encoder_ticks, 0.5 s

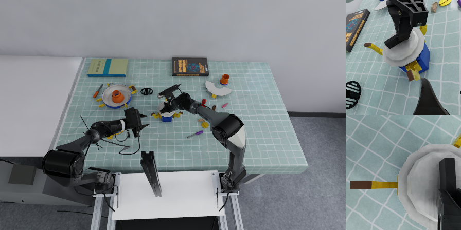R joints 38 111 -80 -3 34 8, 376 -1 117, 42 27 -87, 55 -84 0, 10. L joints -11 75 -27 86 -38 -24, 272 116 151, 48 -70 -52, -85 -23 -47, 37. Camera -194 -8 968, 52 -2 -85, -1 -100 2
2481,3307,1142,2009,2435,2143,10,1919,2900,1736,3030,1614,1778,37

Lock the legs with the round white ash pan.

2483,3312,1145,2008,2429,2149,0,1919,2900,1736,3030,1614,1778,38
